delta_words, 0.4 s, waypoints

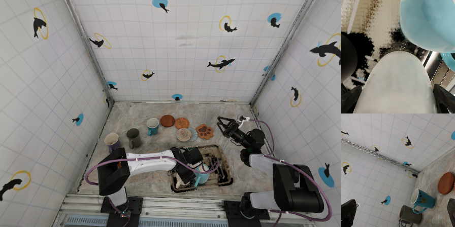R 252 616 478, -68 -9 72, 23 92 33, 96. L 67 792 273, 20 97 12, 50 1 -86, 73. Camera 864, -1 75 66, 100 1 0

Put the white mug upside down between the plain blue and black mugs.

L left 5 down 3 near 5 tipnear 1 tipleft 1 open 13
